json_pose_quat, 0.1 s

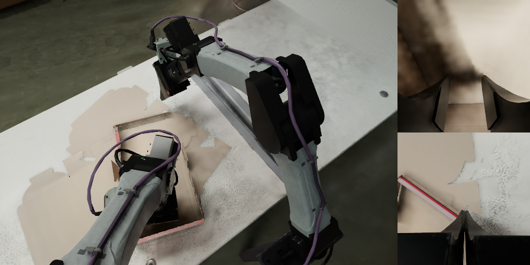R 533 -153 60, 50 42 -76, 19 -91 -37, 0. L 253 -5 20, 6 17 -98, 93 -37 -1, 43. Camera 99 -1 685, 39 -25 -89, -54 -84 0
{"right": {"position": [0.533, -0.153, 0.060], "rotation": [0.211, -0.936, -0.039, -0.277], "gripper": 0.000}, "left": {"position": [0.253, -0.005, 0.020], "rotation": [0.052, -0.826, -0.557, -0.072], "gripper": 0.043}}

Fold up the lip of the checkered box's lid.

{"right": {"position": [0.523, -0.155, 0.045], "rotation": [0.275, -0.945, 0.046, -0.172]}, "left": {"position": [0.249, 0.000, 0.015], "rotation": [0.067, -0.825, -0.557, -0.067]}}
